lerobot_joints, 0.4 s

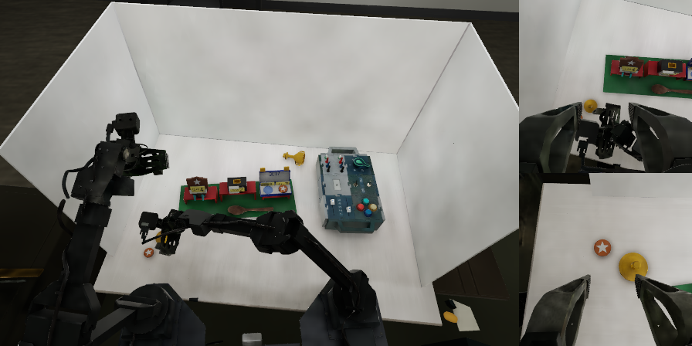R joints 63 44 -19 19 32 -32, 236 304 103, 7 58 -81, 99 -12 0, 53. L joints -11 -28 10 8 81 -16, 297 262 434, 45 5 -89, 9 -100 -1, 50. Camera -167 -8 1059, 57 -4 -82, -6 -100 1
{"right_j1.pos": 63.5, "right_j2.pos": 44.2, "right_j3.pos": -19.1, "right_j4.pos": 18.6, "right_j5.pos": 32.0, "right_j6.pos": -31.8, "right_grip.pos": 80, "left_j1.pos": -10.8, "left_j2.pos": -27.6, "left_j3.pos": 9.7, "left_j4.pos": 7.5, "left_j5.pos": 81.3, "left_j6.pos": -16.1, "left_grip.pos": 76}

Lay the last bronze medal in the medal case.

{"right_j1.pos": 66.2, "right_j2.pos": 50.3, "right_j3.pos": -24.7, "right_j4.pos": 20.7, "right_j5.pos": 27.5, "right_j6.pos": -31.6, "right_grip.pos": 82, "left_j1.pos": -10.8, "left_j2.pos": -27.6, "left_j3.pos": 9.7, "left_j4.pos": 7.5, "left_j5.pos": 81.3, "left_j6.pos": -16.1, "left_grip.pos": 76}
